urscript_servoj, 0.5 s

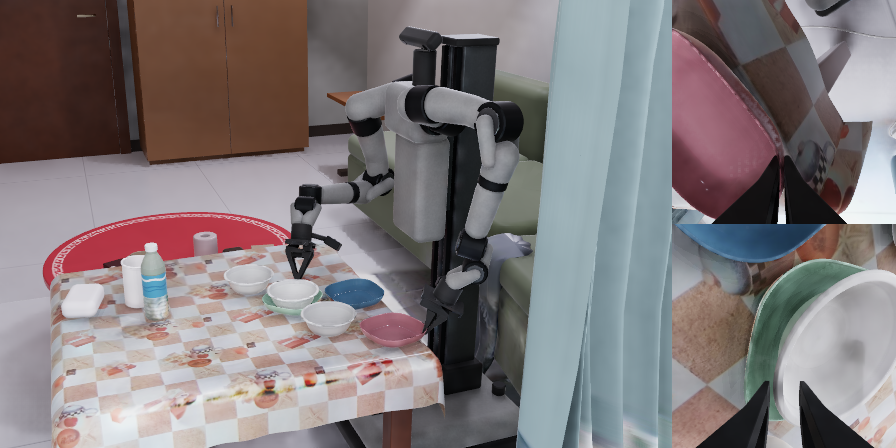R joints 22 25 -21 -132 -78 -35 -74, 343 13 63, 23 40 -89, 44 77 46, 19. L joints -21 98 -89 -112 -47 8 11, 134 356 34, 38 -18 -91, -78 47 -41, 3. Camera 881 1759 873, -33 -88 -34, -94 35 0
servoj([0.3763, 0.4375, -0.3628, -2.3063, -1.3626, -0.6067, -1.2955]) # right
rq_move(202) # right
servoj([-0.3646, 1.7164, -1.5559, -1.9540, -0.8223, 0.1411, 0.1939]) # left
rq_move(247) # left

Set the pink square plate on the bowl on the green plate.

servoj([0.3854, 0.5137, -0.2941, -2.3961, -1.2554, -0.5686, -1.3545]) # right
rq_move(160) # right
servoj([-0.4323, 1.8292, -1.5846, -2.0685, -0.8436, 0.1051, 0.1495]) # left
rq_move(255) # left
